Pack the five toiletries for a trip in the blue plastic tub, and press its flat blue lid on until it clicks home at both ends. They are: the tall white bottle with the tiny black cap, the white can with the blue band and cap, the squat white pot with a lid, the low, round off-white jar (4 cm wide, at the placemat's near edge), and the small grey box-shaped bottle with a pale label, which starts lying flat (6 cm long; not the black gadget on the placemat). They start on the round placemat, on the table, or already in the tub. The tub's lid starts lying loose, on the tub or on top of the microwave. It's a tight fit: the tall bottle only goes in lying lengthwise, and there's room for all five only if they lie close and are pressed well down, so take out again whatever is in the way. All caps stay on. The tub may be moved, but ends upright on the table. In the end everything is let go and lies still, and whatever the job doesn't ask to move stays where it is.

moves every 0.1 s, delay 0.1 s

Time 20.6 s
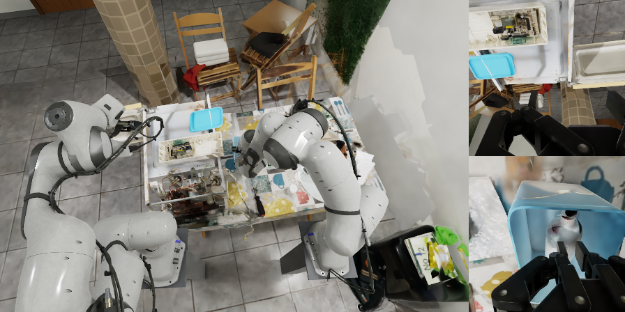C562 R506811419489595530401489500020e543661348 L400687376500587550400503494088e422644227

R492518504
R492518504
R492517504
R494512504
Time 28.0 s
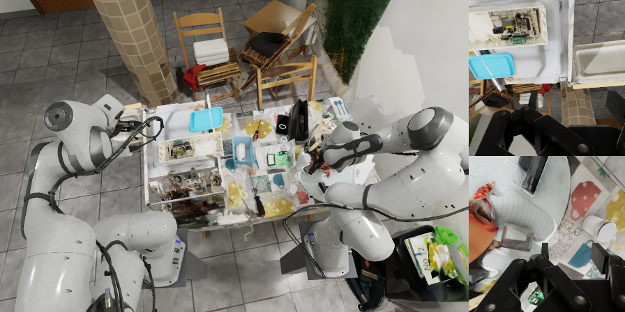C562 R600799383480597486431476431060e639642333 L400687376500587550400503494088e422644227

R550509485498486487500
R549509486499486486500
R548509487499486486500
R548509486499486486500
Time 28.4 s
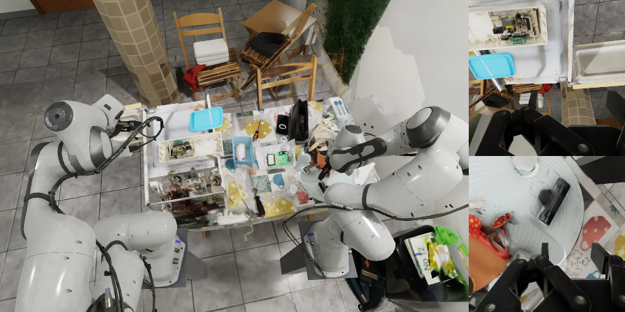C562 R613804378490598481438479425060e639643334 L400687376500587550400503494088e422644227

R548509486498487486500
R548509487498487486500
R547510488498488486500
R545511488499488486500
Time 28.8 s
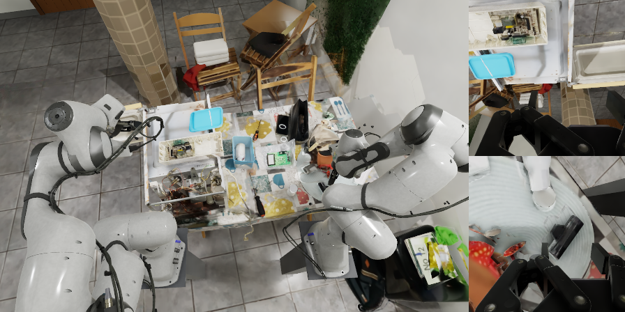C562 R628809372505597477447483417060e638644337 L400687376500587550400503494088e422644227

R541512489499489488500
R535512491499491489500
R528511494500492491500
R518508498501495494500
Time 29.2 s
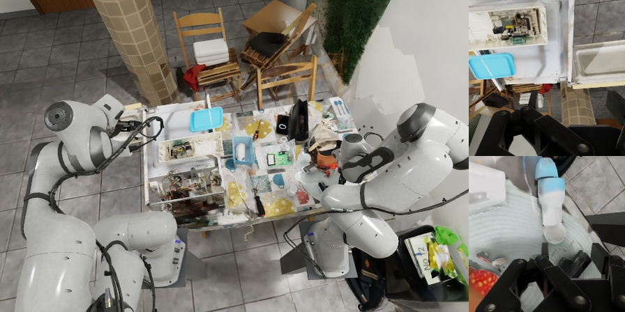C562 R638812368516596476453486413060e638645339 L400687376500587550400503494088e422644227

R515506499501496495500
R514505499501496495500
R514504499501496495500
R512504500501496495500
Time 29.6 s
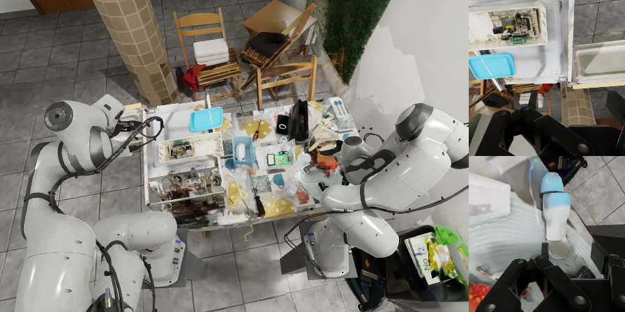C562 R643814366521595476456487411060e638647340 L400687376500587550400503494088e422644227

R510504500501497496500
R509503500501497496500
R509503500502497496500
R509503500502497496500
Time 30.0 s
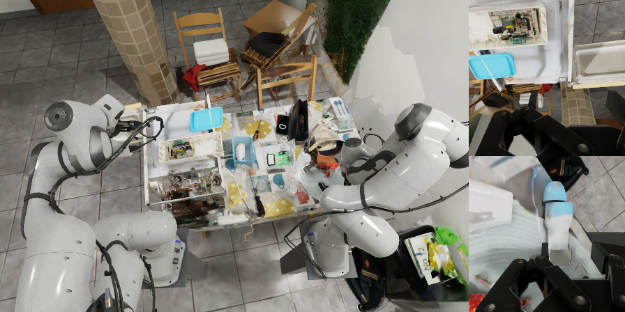C562 R647816365525594475459487410060e639648341 L400687376500587550400503494088e422644227

R506502501502498497500
R503501502502499497500
R501500504502499498500
R501499504502499498500
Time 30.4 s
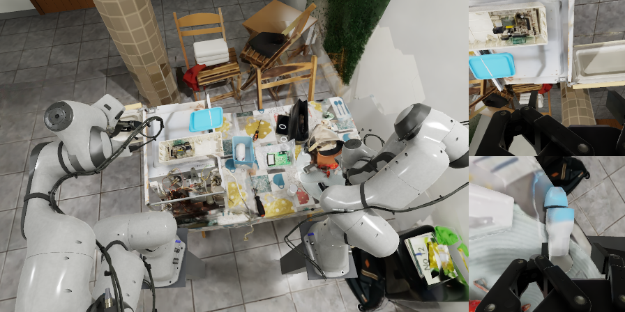C562 R648816365526593475460487409060e639649342 L400687376500587550400503494088e422644227

R501499504502499498500
R501499503502499498500
R500499502
hold
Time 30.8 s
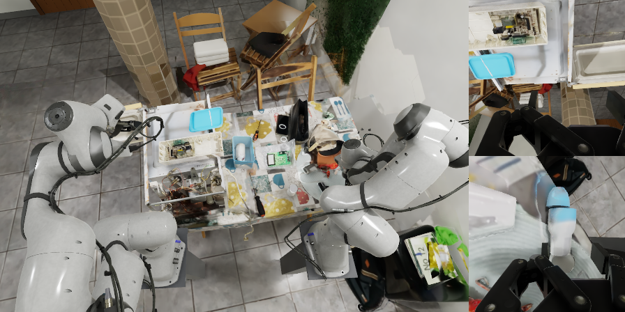C562 R648816365527593477460489409060e639649342 L400687376500587550400503494088e422644227

hold
hold
hold
hold
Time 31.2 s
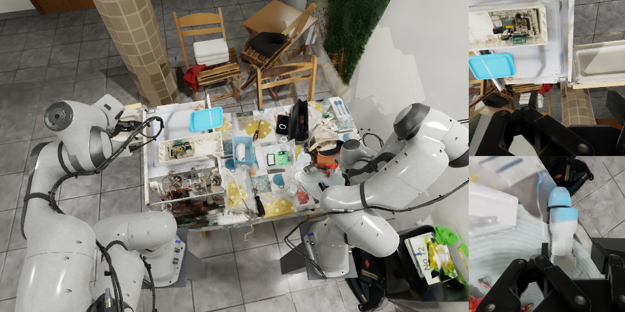C562 R648816366528593477460490409060e639649342 L400687376500587550400503494088e422644227

R502509499500502500500
R504519498500504500500
R505526498500503500500
R505531498
R504532499
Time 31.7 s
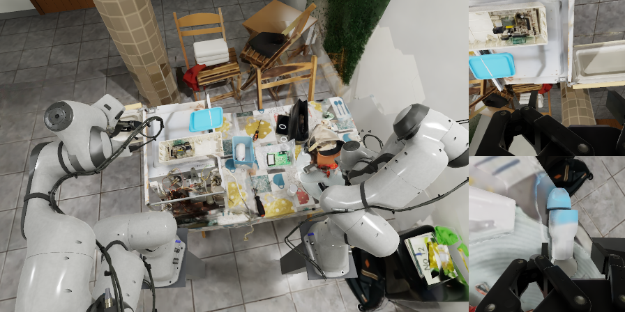C562 R649820364528593477458490410060e640653344 L400687376500587550400503494088e422644227

R503532500
R502524502
R501516503
R500509504
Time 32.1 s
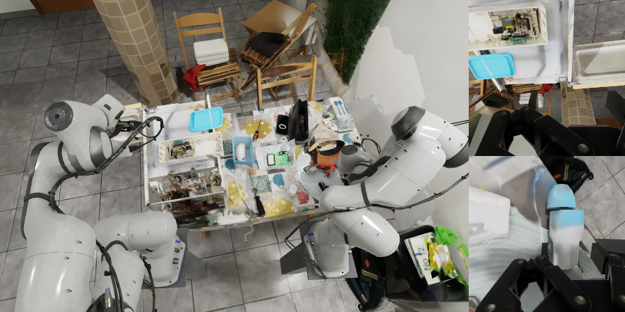C562 R650827364528593476458489410060e643658347 L400687376500587550400503494088e422644227

R500504504
R500502503
R499501501
R498501500501501502460
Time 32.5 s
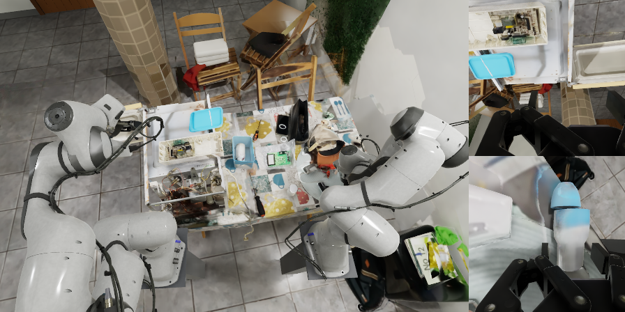C562 R651828365528593476458490410060e643660347 L400687376500587550400503494088e422644227

R498501500501501502460
R498500500500501501460
R499500500500500501460
R499500500500500500461
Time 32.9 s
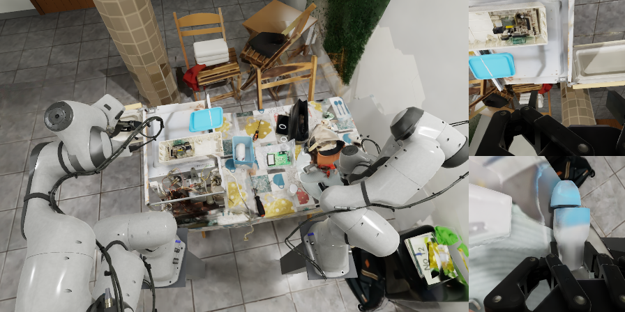C562 R650828365527593477457490410039e643660347 L400687376500587550400503494088e422644227

R499500500500500500462
R499500500500500500462
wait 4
R499487500
R499474500
R498460500
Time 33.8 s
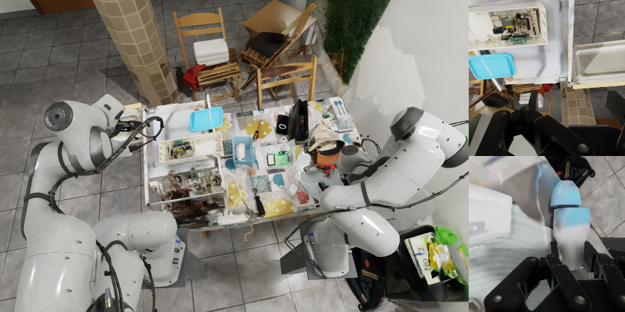C562 R650828365527593477457490410039e643658347 L400687376500587550400503494088e422644227

R497447500500501500490
R490441503500502500490
R483440504501504500490
R473447507501506500490
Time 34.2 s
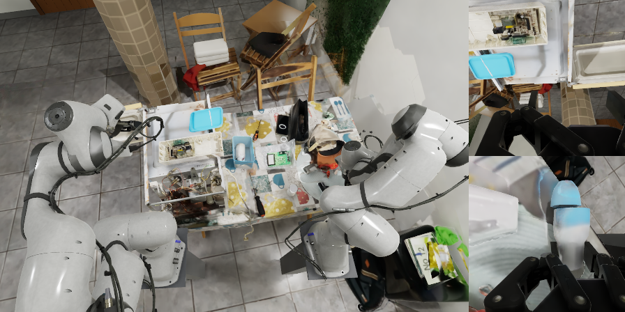C562 R649819367526594478455491411039e639652344 L400687376500587550400503494088e422644227

R467455508502508500490
R464462509502508500490
R463467510502509500490
R462469511502510499490
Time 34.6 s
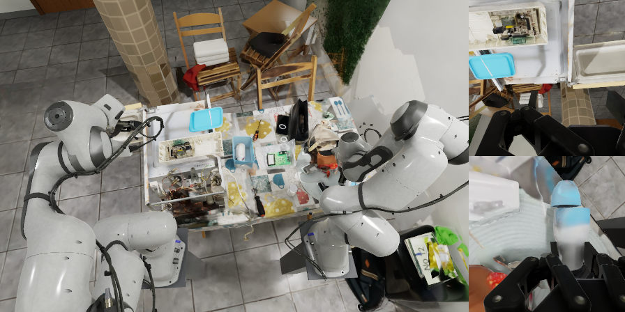C562 R637809373522595479448494415039e632643341 L400687376500587550400503494088e422644227

R462469512502511499490
R463469512502511499490
R464469512502511498490
R465470511502511498490
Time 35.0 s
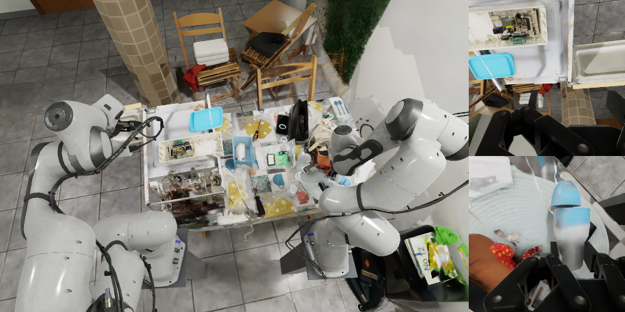C562 R624803379517597481439495421039e626639341 L400687376500587550400503494088e422644227

R466470511502511497490
R466471510502511497490
R466471510502511497490
R466472510501511497490
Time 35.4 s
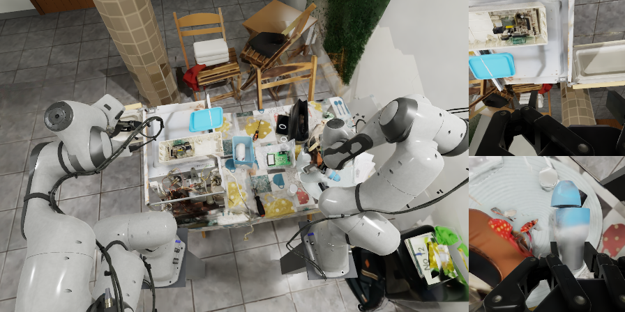C562 R612798386514598484431498428039e621636340 L400687376500587550400503494088e422644227

R466473510501511497490
R466475509501511497490
R467476510501511497490
R467478511501511497490
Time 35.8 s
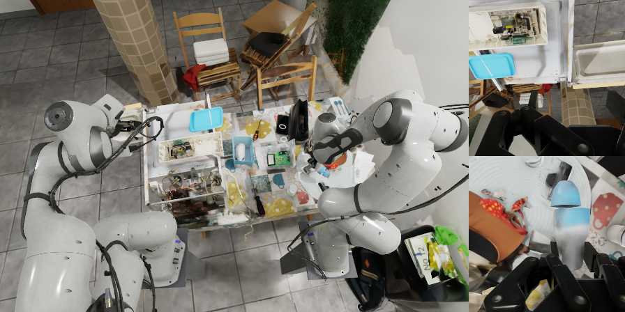C562 R599793391510599486423499436039e615633340 L400687376500587550400503494088e422644227

R467479513502511497490
R466480514502511497490
R465481514502511497490
R464483515502511498490
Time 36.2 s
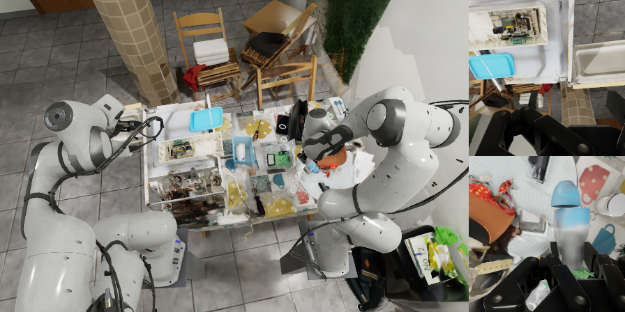C562 R586790396508599490417501444039e610632341 L400687376500587550400503494088e422644227

R464484515502511498490
R464486515502511498490
R463487515502512498490
R461490515502512499490
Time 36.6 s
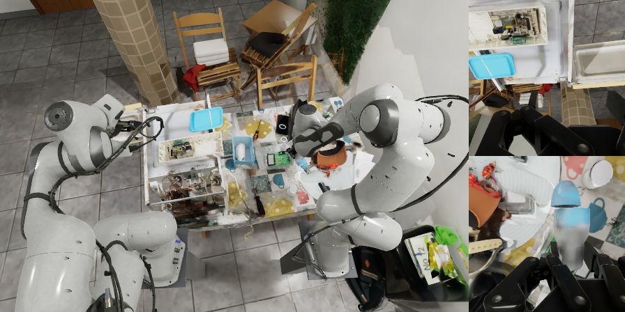C562 R574787402506600494412503453039e605632342 L400687376500587550400503494088e422644227

R460492516501512499490
R459495516501511500490
R459498516501511500490
R459500516501512500490
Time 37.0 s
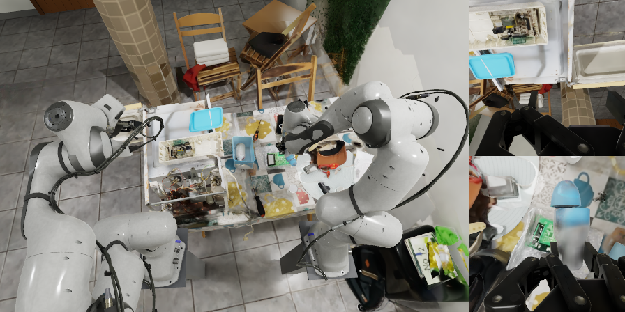C562 R560784407505600498407503463039e600633345 L400687376500587550400503494088e422644227

R460502516501512500490
R460502517502512500490
R461502518502512501490
R461502519502511501490
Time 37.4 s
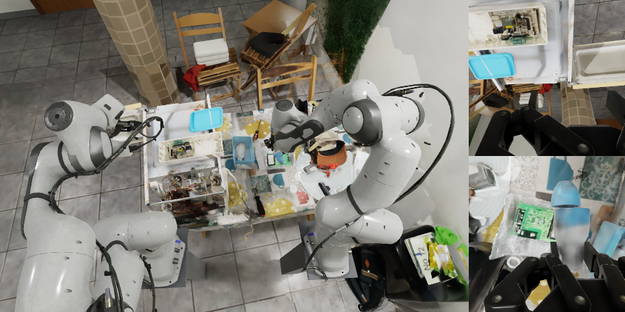C562 R547785411503600501403503474039e595636348 L400687376500587550400503494088e422644227

R460502520503511501490
R460503521503511501490
R459504521503511500490
R459505522502509500490
